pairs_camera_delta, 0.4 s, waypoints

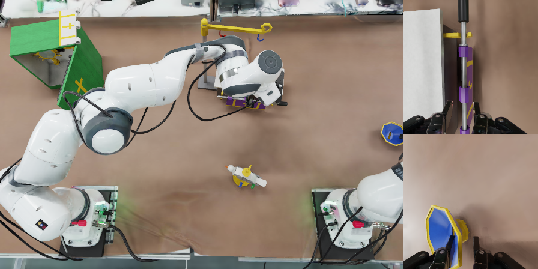R 871 20 1039, -61 -7 79, 65 53 55, 26. L 194 -158 1005, 4 11 99, -14 98 -11, 31. Camera 1051, -2 -32 -95

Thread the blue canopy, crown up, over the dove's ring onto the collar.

R: position x=-1 y=-2 z=-3 rotation rx=+0.4 ry=+0.2 rz=+0.6 grip=-3 | L: position x=+0 y=+0 z=+0 rotation rx=+0.1 ry=+0.3 rz=+0.0 grip=-1
